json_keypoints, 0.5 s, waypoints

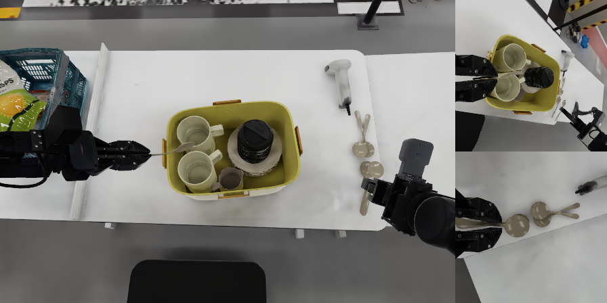R 326 -554 55, 38 -14 -91, -32 -95 1, 8. L 357 14 249, 22 -67 -70, -95 -31 0, 4. Camera 141 -202 845, 35 5 -94, -1 -100 -5
{"right": {"points": [280.4, -537.1, 164.5, 330.5, -540.2, 54.6, 321.5, -567.1, 54.9]}, "left": {"points": [330.0, 94.4, 333.3, 345.7, 9.9, 248.8, 368.0, 17.3, 248.8]}}

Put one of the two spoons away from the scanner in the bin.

{"right": {"points": [314.5, -433.3, 303.7, 346.9, -451.5, 189.2, 331.2, -463.9, 188.5]}, "left": {"points": [330.0, 94.3, 333.3, 347.3, 10.4, 248.7, 366.3, 16.6, 248.8]}}
